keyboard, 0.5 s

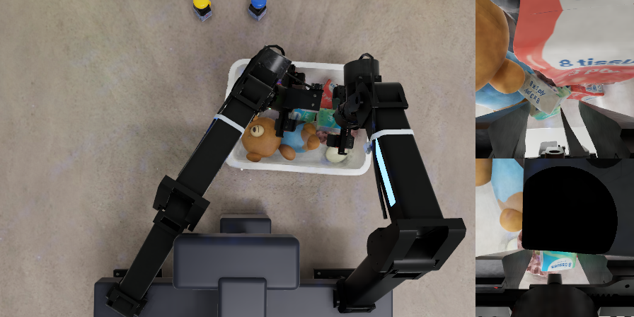R 254 771 111, 2 100 -2, 13 2 99, 66. L 178 773 146, 73 67 -9, 18 -6 98, 64. Camera 853, 1 100 2, 100 -2 0

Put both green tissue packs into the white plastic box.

R> d3 r50 s6 i1 q5 L> a43 r40 s4 k3 q4 j3
